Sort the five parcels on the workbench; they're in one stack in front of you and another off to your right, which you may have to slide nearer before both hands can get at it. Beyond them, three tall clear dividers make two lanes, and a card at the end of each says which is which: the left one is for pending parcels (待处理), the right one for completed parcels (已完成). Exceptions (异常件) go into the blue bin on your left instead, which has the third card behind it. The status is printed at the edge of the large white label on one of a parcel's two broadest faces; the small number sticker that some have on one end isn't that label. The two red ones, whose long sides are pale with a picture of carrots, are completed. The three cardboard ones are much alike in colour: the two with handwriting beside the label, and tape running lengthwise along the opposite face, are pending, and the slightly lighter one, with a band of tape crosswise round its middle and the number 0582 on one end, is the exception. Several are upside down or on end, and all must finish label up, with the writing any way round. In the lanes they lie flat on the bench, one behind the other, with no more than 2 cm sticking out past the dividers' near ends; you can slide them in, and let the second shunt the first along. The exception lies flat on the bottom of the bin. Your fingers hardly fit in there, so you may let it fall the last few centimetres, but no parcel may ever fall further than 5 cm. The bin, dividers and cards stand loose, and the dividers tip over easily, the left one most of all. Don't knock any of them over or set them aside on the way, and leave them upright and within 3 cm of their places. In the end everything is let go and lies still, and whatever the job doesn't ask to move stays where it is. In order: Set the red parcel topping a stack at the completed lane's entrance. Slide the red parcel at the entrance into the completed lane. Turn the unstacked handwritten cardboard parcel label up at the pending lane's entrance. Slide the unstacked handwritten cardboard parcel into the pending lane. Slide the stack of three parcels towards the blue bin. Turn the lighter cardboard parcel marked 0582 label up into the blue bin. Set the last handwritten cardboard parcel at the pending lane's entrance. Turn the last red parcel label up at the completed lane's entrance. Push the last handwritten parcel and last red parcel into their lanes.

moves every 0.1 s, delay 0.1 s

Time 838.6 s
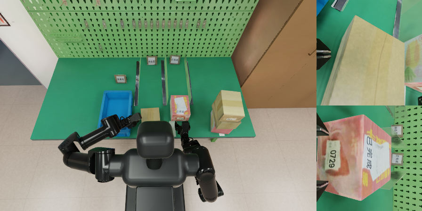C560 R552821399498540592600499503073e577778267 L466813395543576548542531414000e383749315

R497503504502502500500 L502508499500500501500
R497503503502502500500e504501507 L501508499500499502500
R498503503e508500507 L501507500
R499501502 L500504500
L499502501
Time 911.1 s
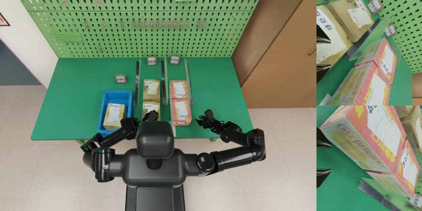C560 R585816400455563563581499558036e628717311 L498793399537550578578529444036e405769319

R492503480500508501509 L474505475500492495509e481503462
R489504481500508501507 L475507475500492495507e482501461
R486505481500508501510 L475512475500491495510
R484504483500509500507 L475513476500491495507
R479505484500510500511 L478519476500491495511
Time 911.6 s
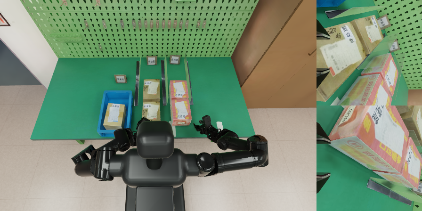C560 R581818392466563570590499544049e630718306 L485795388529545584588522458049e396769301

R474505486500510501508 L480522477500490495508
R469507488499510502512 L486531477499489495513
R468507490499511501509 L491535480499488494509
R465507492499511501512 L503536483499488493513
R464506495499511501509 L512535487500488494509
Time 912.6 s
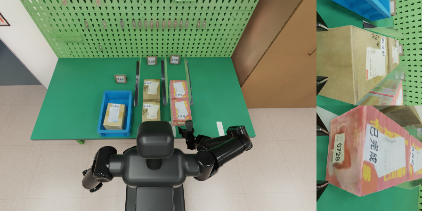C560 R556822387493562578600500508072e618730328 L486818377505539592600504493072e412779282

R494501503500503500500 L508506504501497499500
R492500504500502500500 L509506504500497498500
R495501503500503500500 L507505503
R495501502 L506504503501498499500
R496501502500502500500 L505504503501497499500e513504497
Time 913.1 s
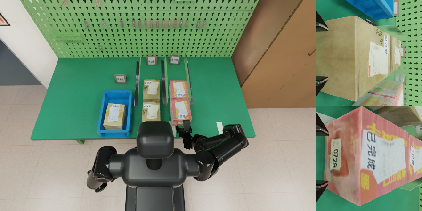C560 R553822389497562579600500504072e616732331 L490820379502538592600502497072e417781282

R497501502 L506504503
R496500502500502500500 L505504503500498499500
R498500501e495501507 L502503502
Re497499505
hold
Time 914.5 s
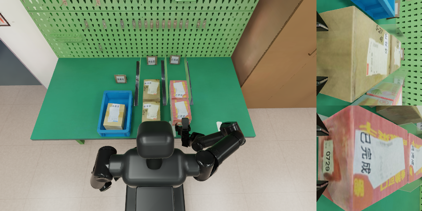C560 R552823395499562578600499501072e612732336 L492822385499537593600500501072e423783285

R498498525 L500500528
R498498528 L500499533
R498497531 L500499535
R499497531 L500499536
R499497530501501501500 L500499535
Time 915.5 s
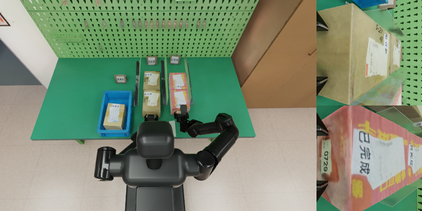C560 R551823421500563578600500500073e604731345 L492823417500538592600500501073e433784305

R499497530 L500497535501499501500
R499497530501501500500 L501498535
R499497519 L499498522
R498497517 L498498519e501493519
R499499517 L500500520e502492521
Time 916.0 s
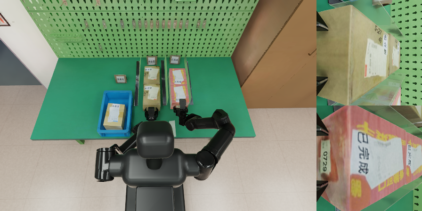C560 R551823432501563578600500499073e600731349 L492822430499538593600500502073e436781316

R499497519 L499498522
R499497511 L500499512
R499498509 L500499509
R499499510 L500500510e500494513
R499498511 L500499511e500492515
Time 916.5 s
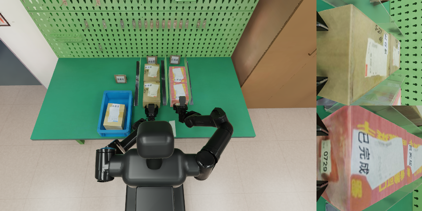C560 R551823439501562578600500499073e597731350 L492822437499538593600500502073e438779322

R499498508 L499499510
R499499507 L499500509
R499499508 L500500508
R499499508 L500499508
R499499506 L500499507e500494511
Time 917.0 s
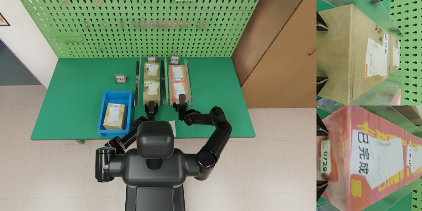C560 R551823442501562578600500499073e595732351 L492822441498537593600501501073e438776327

R498499503 L499499504e498495509
R498499502 L499499502
R499499501
hold
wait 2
R499493495500500500510 L500493495500499500510
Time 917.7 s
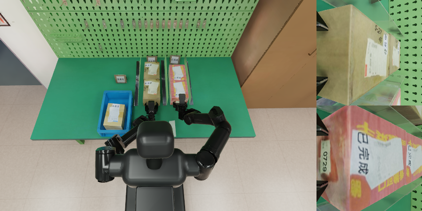C560 R551822443501562578600500499073e596731351 L492822442498537593600501501073e437775328

R499487488500500500510 L499487489500499500510
R499481483500500500525 L502483482500501499525
R499480480500500500520 L501482479499501499520
R499478480500500500520 L502479477499501500520
R499477479500500500510 L502478477500501500510
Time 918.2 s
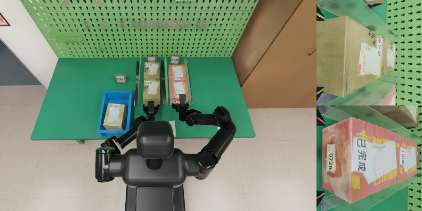C560 R550813435501562579600500499102e601726349 L491813435497537593600501503102e431776326

R499486487500500500505 L502487486500501499505e488498499
R499497495 L502498494e495498502
R500502498
R501502498
R501502498
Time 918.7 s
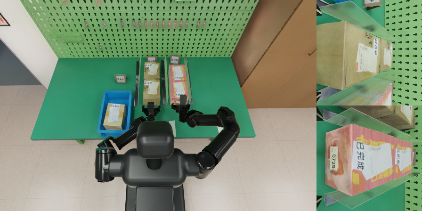C560 R550810432501562579600500499107e604724347 L492809431498537593600500502107e427776325

R500501498
hold
hold
hold
hold
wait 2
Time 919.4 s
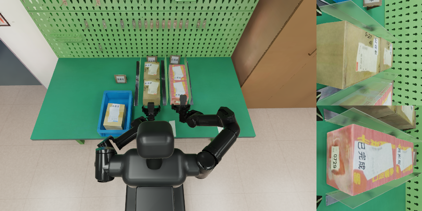C560 R550810432501562579600500499107e604724347 L492809431498537593600500502107e427776325

hold
hold
hold
hold
hold
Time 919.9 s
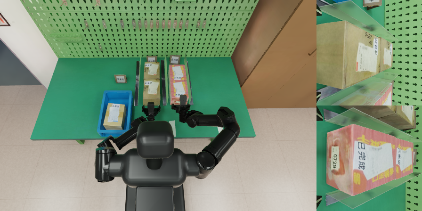C560 R550810432501562579600500499107e604724347 L492809431498537593600500502107e427776325

hold
hold
hold
hold
hold
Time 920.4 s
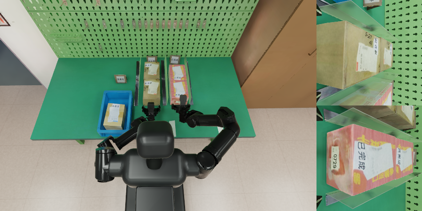C560 R550810432501562579600500499107e604724347 L492809431498537593600500502107e427776325

done
